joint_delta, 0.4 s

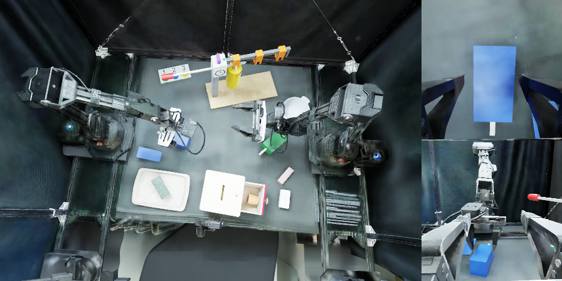R joints -14 14 57 -12 -96 2, 49 -41 231, -1 92 38, 100 0 2, 64. L joints 5 -10 47 -7 36 22, 12 172 73, -6 -27 -96, -97 22 0, 64. Camera -275 21 1054, 27 2 -96, 7 -100 0

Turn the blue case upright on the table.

R500513511499515499501 L499499508498501506501
